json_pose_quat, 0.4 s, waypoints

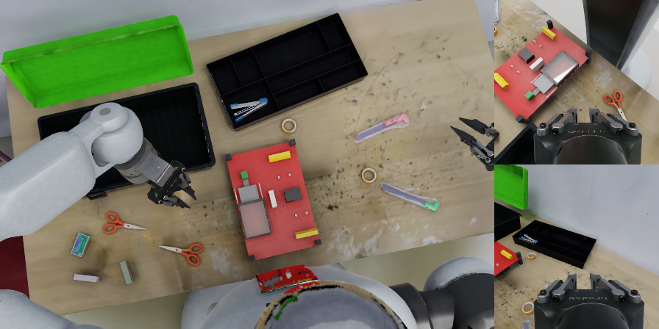R 304 -426 248, 72 40 -57, 54 -83 10, 21. L 283 129 140, -33 -32 -89, -68 73 -1, 19. Camera 95 49 1343, 20 -4 -98, -21 -98 0
{"right": {"position": [0.304, -0.426, 0.248], "rotation": [0.088, -0.841, -0.275, -0.457], "gripper": 0.021}, "left": {"position": [0.283, 0.129, 0.140], "rotation": [0.221, 0.357, -0.903, 0.090], "gripper": 0.019}}

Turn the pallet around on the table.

{"right": {"position": [0.296, -0.351, 0.218], "rotation": [0.068, -0.730, -0.527, -0.430], "gripper": 0.020}, "left": {"position": [0.276, 0.202, 0.150], "rotation": [0.187, 0.583, -0.778, 0.142], "gripper": 0.020}}
